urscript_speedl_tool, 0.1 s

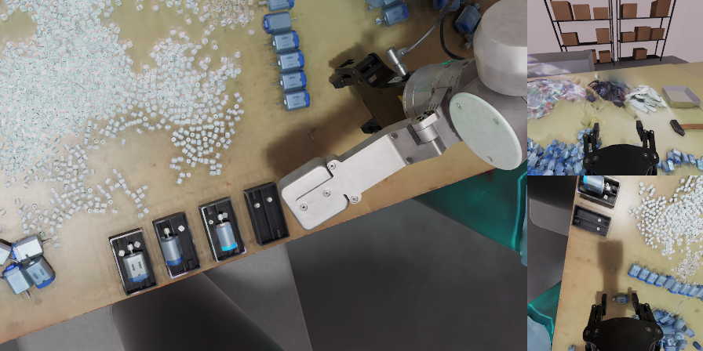R 302 637 15, 1 100 0, -58 1 82, 46. L -196 440 175, -15 26 95, 99 1 15, 70. Camera 694, 30 95 -8, 95 -30 0

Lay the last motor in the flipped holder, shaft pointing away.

speedl(in_tool([-0.052, 0.001, 0.014, -0.03, -0.03, -0.05]), a=5) # right
rq_move(82) # right
speedl(in_tool([0.000, 0.000, 0.000, 0.00, 0.00, 0.00]), a=5) # left
rq_move(0) # left
